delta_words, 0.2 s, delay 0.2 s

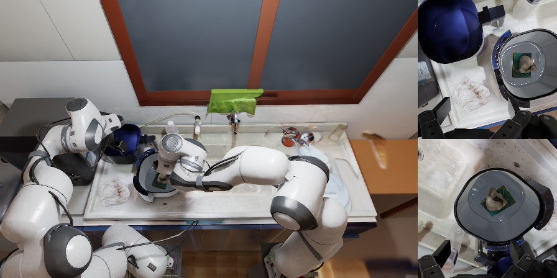R -199 1011 526, -21 93 29, -81 -1 -58, 88. L -432 951 548, 2 100 7, 96 0 -27, 86. Camera 1277, 0 84 54, 100 0 0

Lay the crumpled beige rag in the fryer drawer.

R right 11 up 2 near 6 tipnear 1 tipright 1 close 1 L right 0 tipaway 0 close 1
